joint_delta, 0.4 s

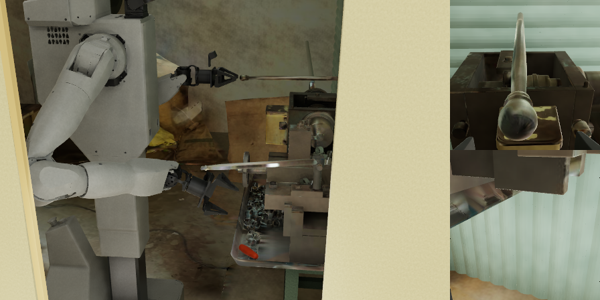R joints 18 -56 30 126 44 -45 5, 432 -242 232, 92 1 -40, 40 -1 92, 89. L joints -29 7 24 -150 22 33 9, 401 314 516, 100 -6 0, -6 -100 1, 59. Camera 565 -1820 986, -9 94 -34, 100 9 0

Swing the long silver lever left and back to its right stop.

L541523478524496519474501
